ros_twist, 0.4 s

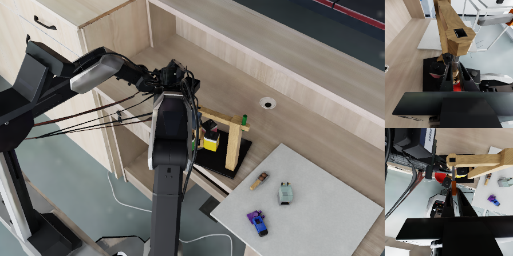R 413 -50 248, 56 14 -82, 25 -97 0, 9. L 481 -30 163, 2 -93 -36, -100 -3 2, 12. Camera -151 -547 1073, 50 43 -75, 65 -76 0

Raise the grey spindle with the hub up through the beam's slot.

right_twist: {linear: {x: 0.000, y: 0.000, z: 0.000}, angular: {x: 0.00, y: 0.00, z: 0.00}}
right_gripper: {position: 0.000}
left_twist: {linear: {x: 0.001, y: 0.000, z: 0.025}, angular: {x: 0.01, y: -0.02, z: 0.00}}
left_gripper: {position: 0.000}
